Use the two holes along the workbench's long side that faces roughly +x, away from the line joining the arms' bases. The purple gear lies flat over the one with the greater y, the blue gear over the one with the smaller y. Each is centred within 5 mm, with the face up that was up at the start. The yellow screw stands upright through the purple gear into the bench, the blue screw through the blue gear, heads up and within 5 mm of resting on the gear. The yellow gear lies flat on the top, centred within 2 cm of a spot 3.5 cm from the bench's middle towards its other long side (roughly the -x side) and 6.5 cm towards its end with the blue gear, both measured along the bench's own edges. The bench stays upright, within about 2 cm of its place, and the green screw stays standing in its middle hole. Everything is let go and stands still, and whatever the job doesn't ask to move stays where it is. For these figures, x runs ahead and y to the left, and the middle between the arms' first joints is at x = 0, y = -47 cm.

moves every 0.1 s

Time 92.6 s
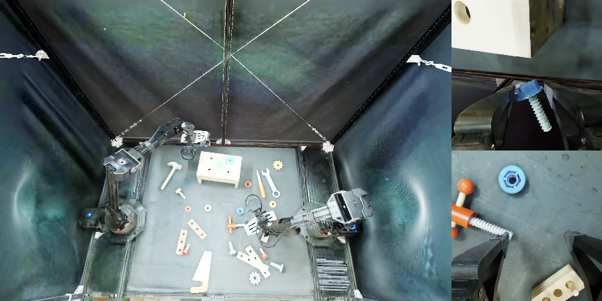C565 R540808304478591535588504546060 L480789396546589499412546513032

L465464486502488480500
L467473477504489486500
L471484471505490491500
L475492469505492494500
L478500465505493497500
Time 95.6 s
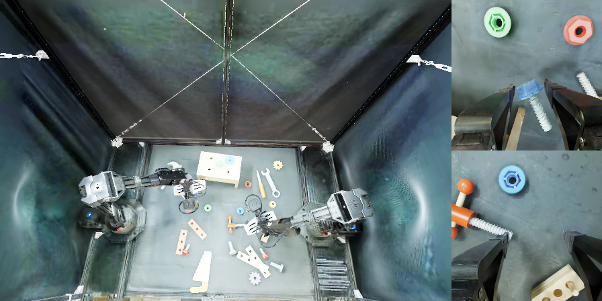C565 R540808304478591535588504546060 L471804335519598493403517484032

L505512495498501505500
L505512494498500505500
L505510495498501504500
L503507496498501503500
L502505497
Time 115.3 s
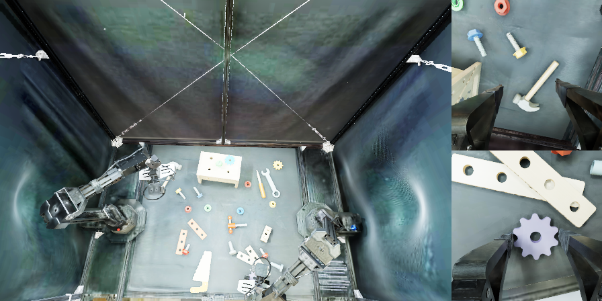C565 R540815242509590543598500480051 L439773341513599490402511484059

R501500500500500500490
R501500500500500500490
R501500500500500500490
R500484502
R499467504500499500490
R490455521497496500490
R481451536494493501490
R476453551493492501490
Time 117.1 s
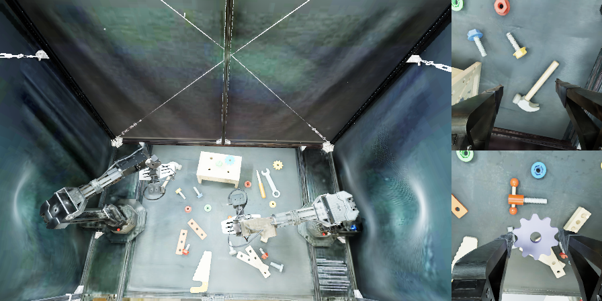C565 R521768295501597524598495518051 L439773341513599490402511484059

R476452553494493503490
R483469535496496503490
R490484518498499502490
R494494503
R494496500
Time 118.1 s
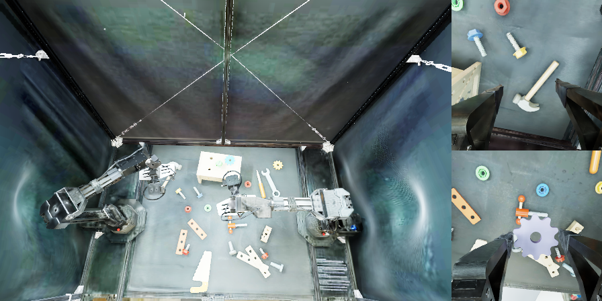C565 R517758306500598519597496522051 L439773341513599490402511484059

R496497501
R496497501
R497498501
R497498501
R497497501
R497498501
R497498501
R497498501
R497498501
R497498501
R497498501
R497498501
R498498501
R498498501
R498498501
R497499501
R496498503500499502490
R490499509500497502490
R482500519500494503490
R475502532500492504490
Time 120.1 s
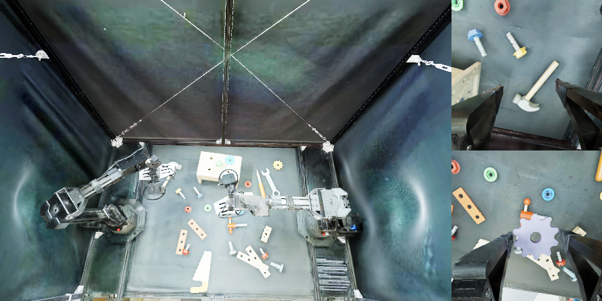C565 R513758309496598519596498529051 L439773341513599490402511484059

R469503543501490505490
R466504553502489506490
R464505560503487506490
R465505568504486507490
R468504574506486507490
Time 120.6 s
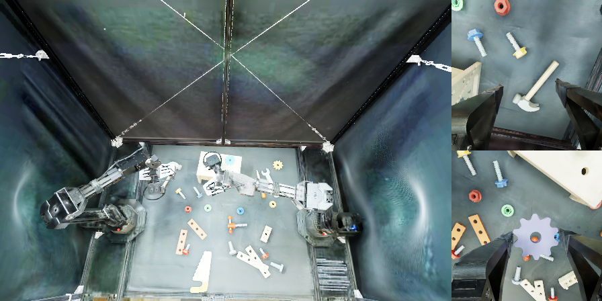C565 R498762333485597520587503549051 L439773341513599490402511484059

R473503577507487507490
R478503577508488506490
R483502573508488506490
R488500568508489505490
R492499559508492505490
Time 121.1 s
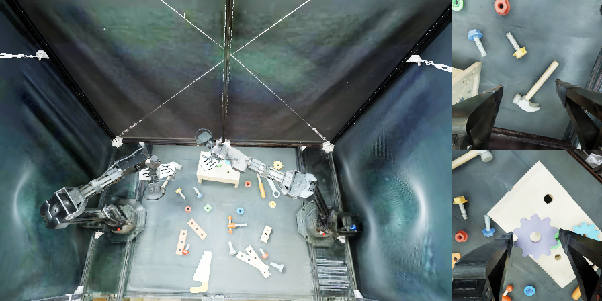C565 R490765364475593527575501566051 L439773341513599490402511484059

R496497546507494504490
R497495529505496504490
R498494515502498503490
R497493505
R498493502
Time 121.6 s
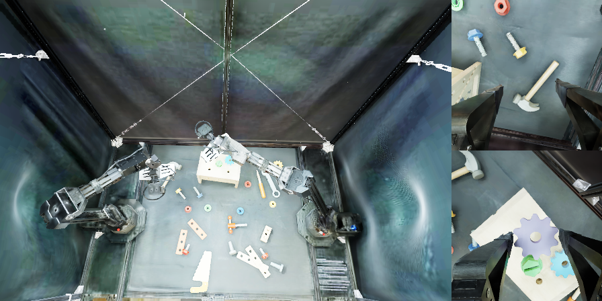C565 R490766374472591530572500570051 L439773341513599490402511484059

R498493501
R499493502
R499494501
R500494502
R499494501
R499493501
R499494501
R499493502
R500494502
R499494501
R500495502
R500495502
R500494502
R499494501
R500494502
R500495502
R500495502
R500495501
R500495502
R500495501
R500495501
R501495502
R501495502
R499509503
R498521503
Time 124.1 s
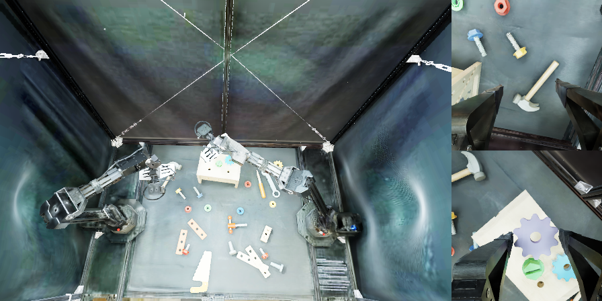C565 R489767374470591530571500570051 L439773341513599490402511484059

R498527503
R499523502
R500519501
R502517502
R503514502
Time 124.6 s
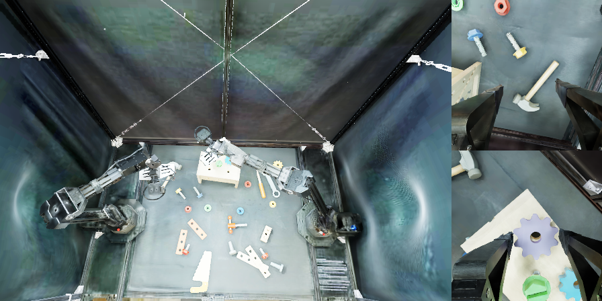C565 R487778375470591530571501571051 L439773341513599490402511484059

R503509501
R503507502
R502506501
R503504502
R503505501
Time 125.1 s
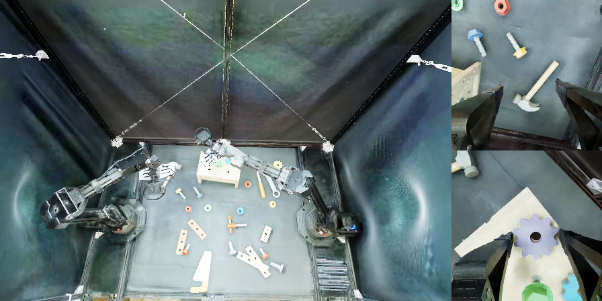C565 R488781375470591530571501571051 L439773341513599490402511484059

R503505500
R502504501
R502504500
R503504501
R502504501
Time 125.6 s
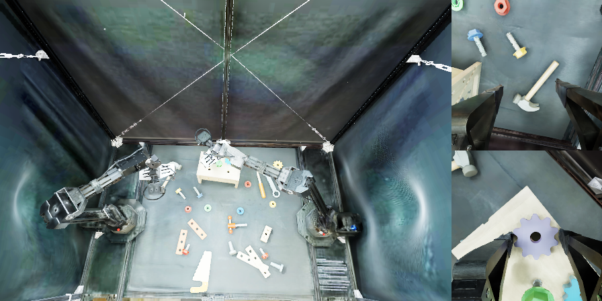C565 R488783375470591530571501571051 L439773341513599490402511484059

R502502500
R503501501
R503501501
R503501501
R503501500
R502501500
R502500500
R503500501
R503500501
R503500501
R503500501
R503500501
R503500501
R502500500
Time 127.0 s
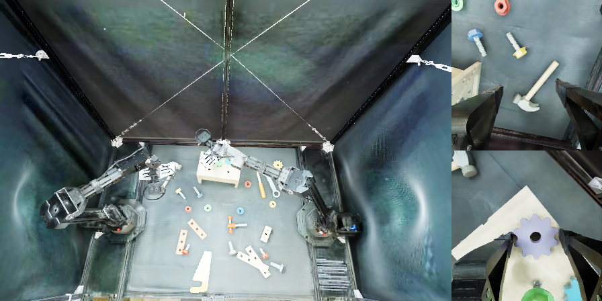C565 R488783375469590530571501570051 L439773341513599490402511484059

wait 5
R502500501
hold
R502501501
hold
hold
hold
hold
R500500501501500500514
R500500501500500500510
R500500501500500500507
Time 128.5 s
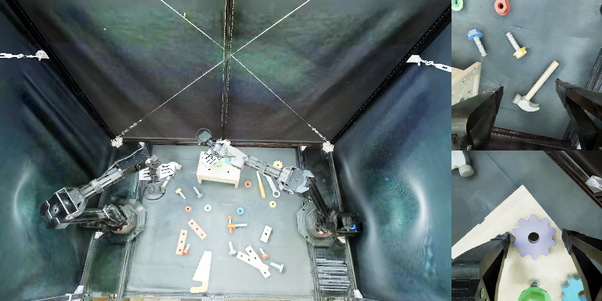C565 R489783375470591530572500570058 L439773341513599490402511484059

hold
R498500498
hold
R499485499
R499469499
R494451489502500502500
R489442479504500504500
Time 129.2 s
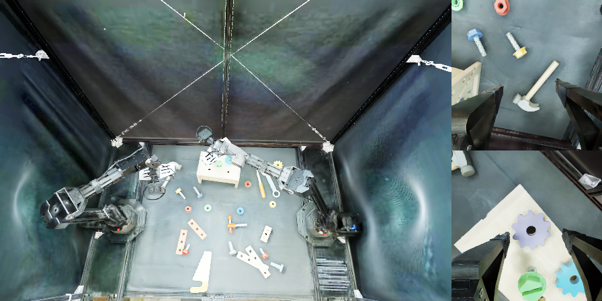C565 R490778375473592530573500569059 L439773341513599490402511484059

R485449468507500507500
R481460458508500509500
R481472456508499508500
R484488457508500507500
R485497458509501507500
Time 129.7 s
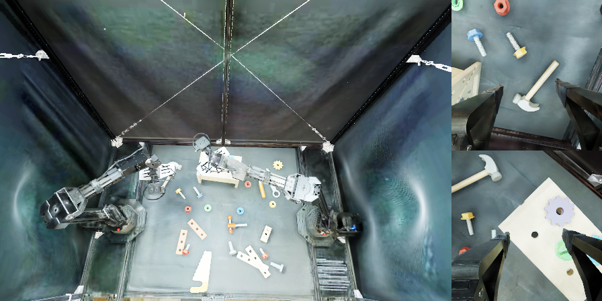C565 R484766359467585540576499565059 L439773341513599490402511484059

R486502459509500507500
R486509461509500507500
R487515463509500508500
R488517466509500507500
R488520469510500507500
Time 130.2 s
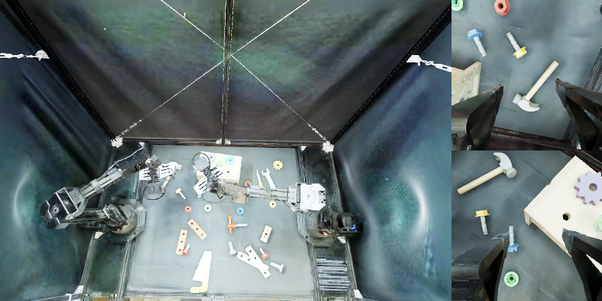C565 R480774345461576552580500560059 L439773341513599490402511484059

R489524472510500507500
R489527474510499506500
R491534478509499505500
R492540480509499505500
R493540483509499504500
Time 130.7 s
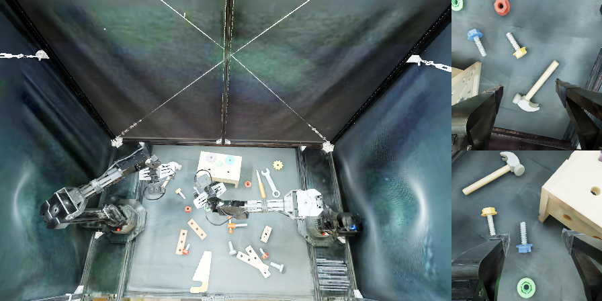C565 R478786338456565562583502556059 L439773341513599490402511484059

R494528486507498502500
R495524490506498500500
R496523492504498500500
R497523494504498500500
R497520493503498500500
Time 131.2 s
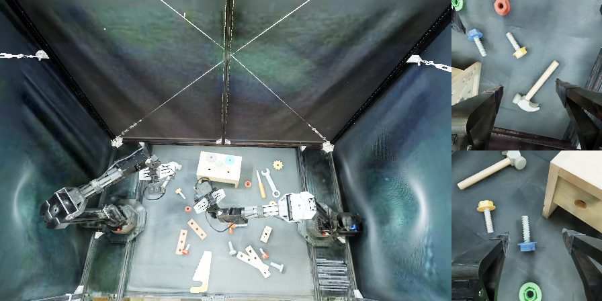C565 R477795336455559567583502555059 L439773341513599490402511484059

R497518492503498499500
R497515492502498499500
R498513492
R498512493
R498511493502498499500
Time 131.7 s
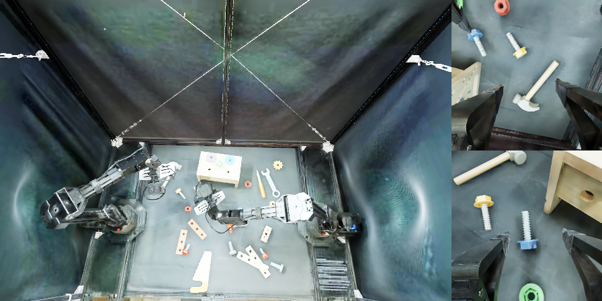C565 R477799336455558567583501555059 L439773341513599490402511484059

R498512493
R498511493
R498509493502499500500
R498507493
R498506493
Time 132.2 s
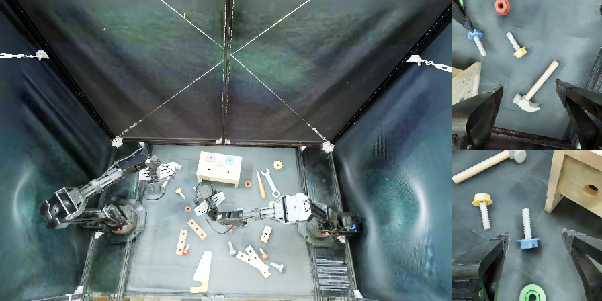C565 R476801336454557568584502555059 L439773341513599490402511484059

R498505493501498498500
R498505494
R499505494
R498504495
R498504495
R498504495
R497503494
R497503494
R498504495
R498505495
R497504495
R498504495
R498504494
R498504495501498499500
R498504495
R497503495501498499500
R498504495
R498504495
R498503495
R498504495502498499500
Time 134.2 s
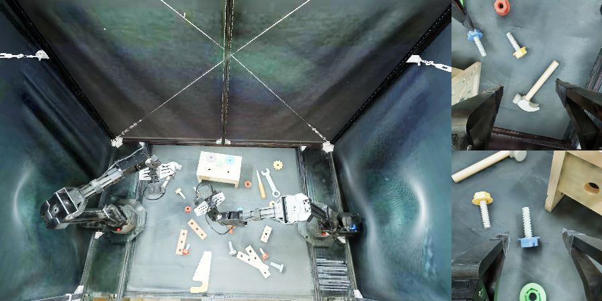C565 R477801335454557568584502555059 L439773341513599490402511484059

R498504495502498499500
R498504495
R498504494
R498504493
R499503495
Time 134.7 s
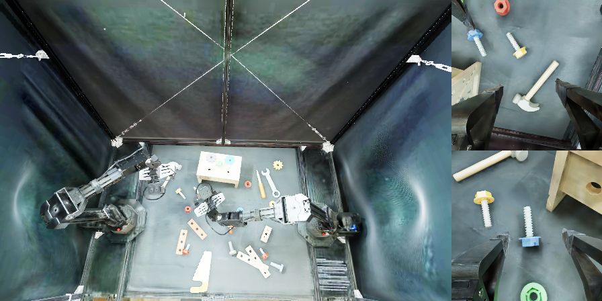C565 R476801335454557568583501555059 L439773341513599490402511484059

R499503496
R499503497
R499503497
R502490490
R503477482
R503474482
R503470475
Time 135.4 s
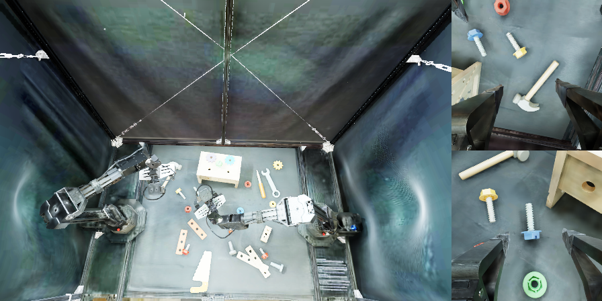C565 R477798332455557568583500555059 L439773341513599490402511484059

R506470472
R508467466
R505472472
R506474473
R508472472
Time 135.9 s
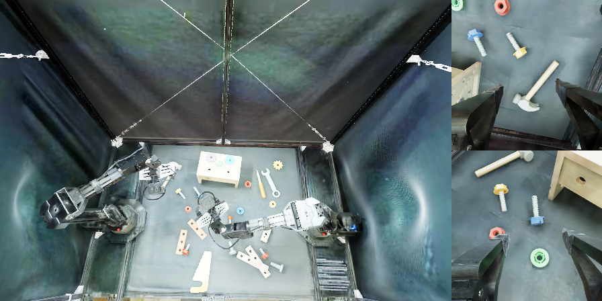C565 R481788320455557568583499555059 L439773341513599490402511484059

R508467467
R505473472
R503471472 L505495499501499500500
R504468472 L511491497503498500500
R505463467 L515487496505497501500
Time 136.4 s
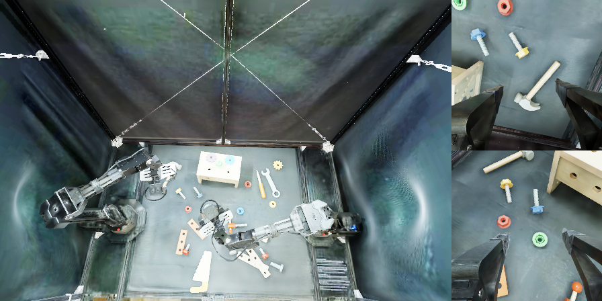C565 R485779309456558569583498555059 L441771340513599492402511482059

R503469471 L512489497504498501500
R504469471 L518501496506496501500
R505467471 L525512495509493501500
R506464467 L533519492511493502500
R504469471 L524516493509496502500
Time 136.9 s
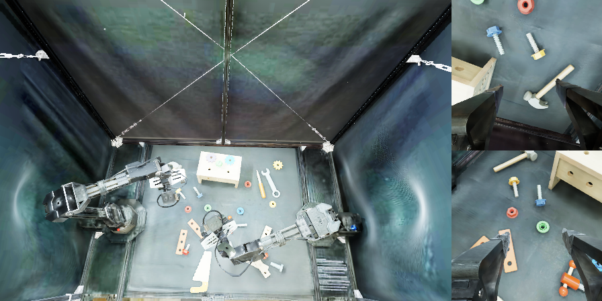C565 R488770299456558569583498555059 L450772338512599503404512475059

R504469471 L520519495509495502500
R505467471 L520522496510493502500
R507464467 L523525494511493503500
R505470471 L518519495509496503500
R505470471 L513516497509495503500
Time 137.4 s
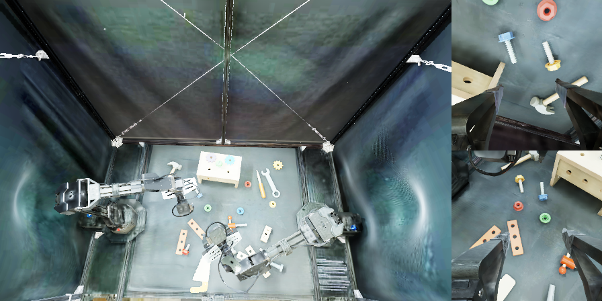C565 R492759286455557569583498556059 L460781334507598517407513467059

R506469471 L512513499510493502500
R508467467 L514513499512492502500
R506475472 L512508499509496501500
R502488482 L515510499512494501500
R499495492 L519514500516490501500
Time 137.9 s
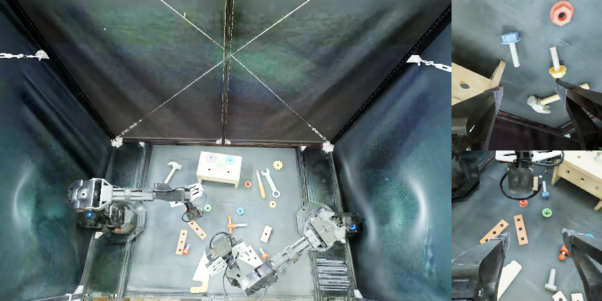C565 R495749277454557568583500556059 L464788332500595532411515457059

R497498496 L521518497519489502500
R497498498 L520517497518491502500
R497499498 L514510500513493501500
R497498498 L510508502509496500500
R497498498 L507508504507497500500
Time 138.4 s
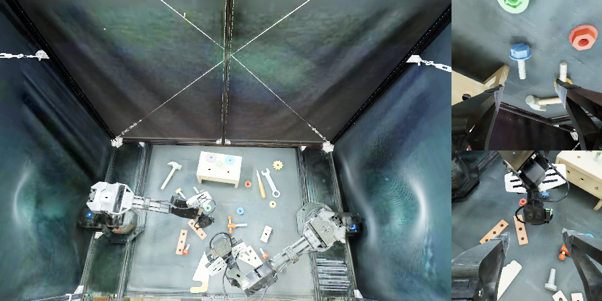C565 R495749277454557568583500556059 L470796330491587549416520449059

R497499498 L505508503505498500500
R497499498 L505506502504498499500
R497498498 L505503502504499499500
R497500498 L506502501503499498500
R497498498 L505501502503499498500
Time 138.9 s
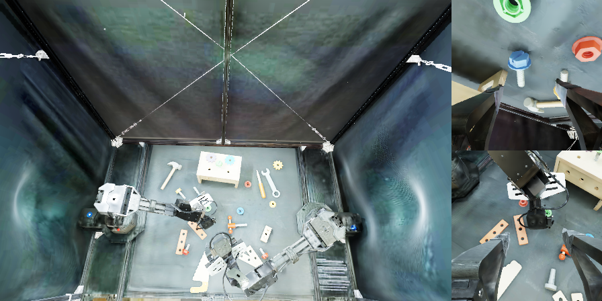C565 R495749277454557568583500556059 L470800330489585552418521447059

R497498498 L505501502503499498500
R497498497 L505501502503500498500
R497498498 L506500501502500498500
R497499497 L505498502
R497499497 L504496502
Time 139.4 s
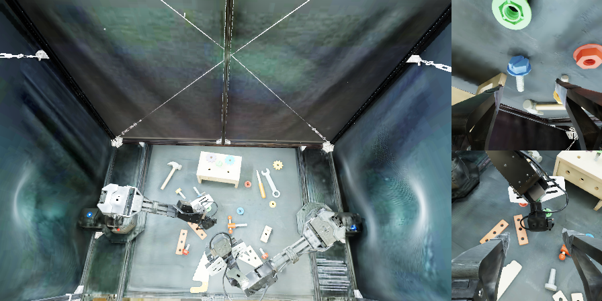C565 R495749277454557568583500556059 L470802330488584553418522447059

R497499498 L504495502
R497499497 L504495502
R497499497 L504495502
R497498497 L504495502
R497499498 L504495502
R497499498 L504496501
R497499498 L503497501
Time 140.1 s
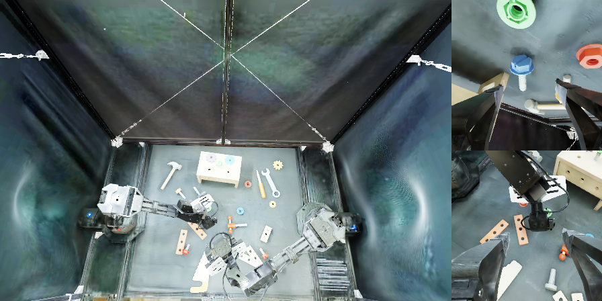C565 R495749277454557568583500556059 L471802331489584554418523447059

R497499497 L502497500
R497498497 L501498500
R498499497 L501498500
R497499498 L501498500
R497498497 L501497500
R498499497 L501498500
R498499497 L500498500
R497498498 L501498500
R497498498 L500498501
R498499497 L501498501
R497498498 L500498500
R497499498 L501498500
R497499498 L500498500
R498499497 L500498500
R497499497 L500498500
R497499498
R497499498 L496484502497500498500
R497498498 L491471505493500496500
R497499498 L480470510487499493500
R498499497 L468478516482498492500
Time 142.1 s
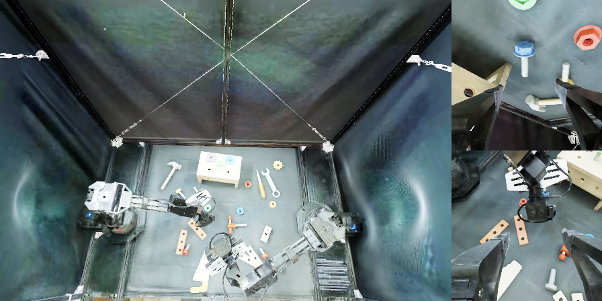C565 R495749277454557568583500556059 L469793332495589545419523446059

R498499497 L466489516480498491500
R497499498 L469495514479498490500
R497499498 L474500510479498490500
R497499498 L478502507479498490500
R498499497 L480504505478498490500
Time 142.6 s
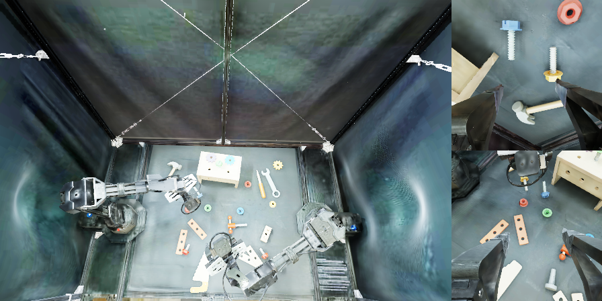C565 R495749277454557568583500556059 L458790338510598516422518440059

R497499498 L481504505478498490500
R498499499 L481505505478497490500
R498498499 L481506504477497490500
R498498499 L481507503477497491500
R498498498 L482508503476497490500
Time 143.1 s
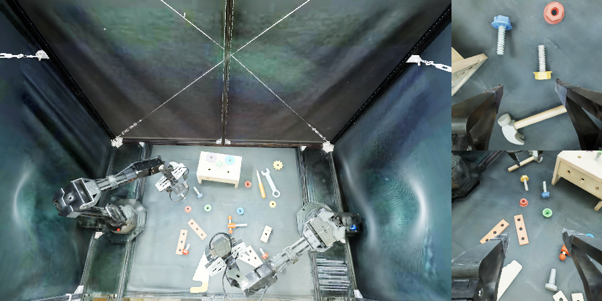C565 R494749277454557568583500556059 L451791342525596487424511435059

R498498499 L483511501476498491500
R498498498 L484513501475497491500
R498499499 L489516498481497493500
R498499499 L494517497487498496500
R498499499 L497516494491499498500
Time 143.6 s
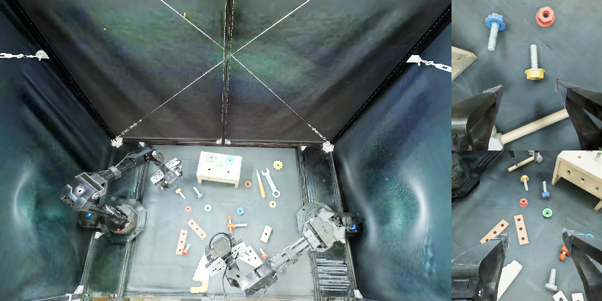C565 R494749277454557568583500556059 L446795344535587466426503432059

R498499498 L497515494493500498500
R498499498 L496513495494499498500
R499498499 L496513496494499499500
R499499499 L496514496494499499500
R499499499 L497512495494499499500
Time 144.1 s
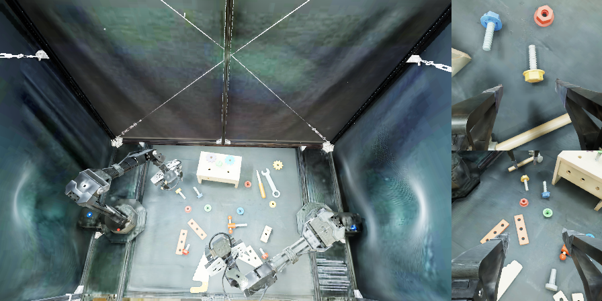C565 R494749277454557568583500556059 L446799344537585462426502433059

R499499498 L497508496496499499500
R499499498 L497506495496499500500
L498505495497499500500
L498505495497499500500
R499499498 L497505495497500500500
L497505494497500500500
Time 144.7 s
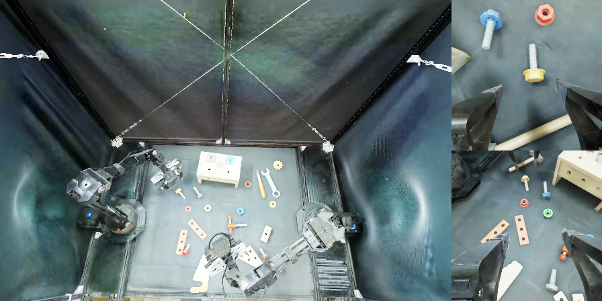C565 R494749276454557568583500556059 L446800344537584461426501432059

L497504495497499500500
L498504495497499500500
L498504495497499500500
L498504495497499500500
L497505494497499500500
L498504495497499500500
L497504495497499500500
L498504495497500500500
L498504495497500500500
L498504495497500500500
L498503495497500500500
L498504495497500500500
L498504495497500500500
L498504496497499500500
L498504496
L498503496
L498504496
L498504496
L498504496
L498509491496499500483
L499515486495499500483
L499518488496500500490
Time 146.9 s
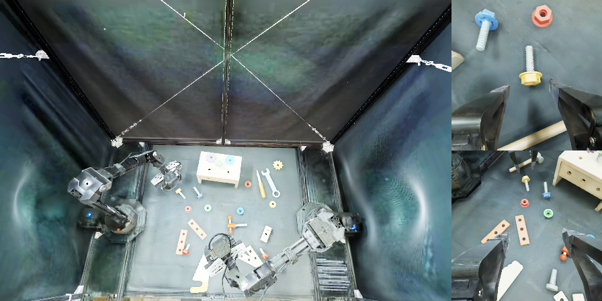C565 R494749276454557568583500556059 L445803343538583459427499431043

L499517492
L499516493
L499514494
L499510494
L499509494
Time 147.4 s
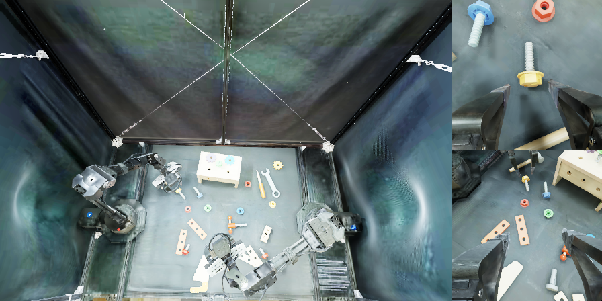C565 R494749276454557568583500556059 L445808342538583459427499431043

L499509494
L499509494
L499508494
L499508494
L499508494
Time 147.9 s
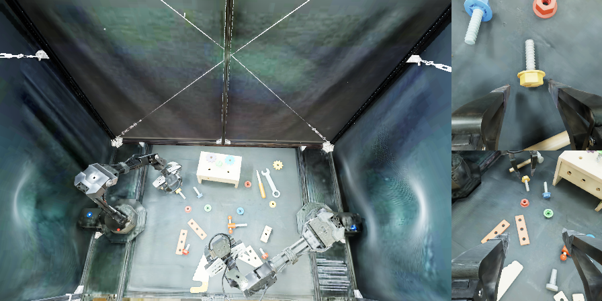C565 R494749276454557568583500556059 L445810343538583459427499431043

L498507494
L498506493
L499504494
L499504494
L499503494
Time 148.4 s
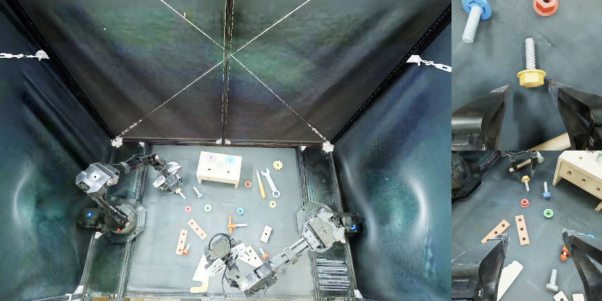C565 R494749276454557568583500556059 L445811342538583459427499431043

L498503494
L498503494
L498503494
L499503493
L499502494
L499502495
L498502495
L499501495
L499501495
L499501496
L500501496
L499501496
L499501495
L499502496
L499501496
L499502496
L499501496
L499501496
L499501496
L499501496
L499501495
L500501497
L500501498
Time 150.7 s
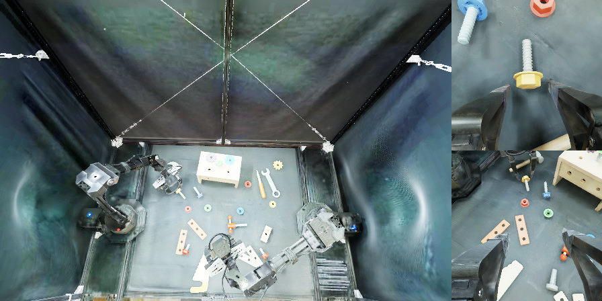C565 R494749276454557568583500556059 L445812341538583458427498432043

hold
L500500499500500500469
L500500498500500500469
L500500499500500500482
L500500498500500500487
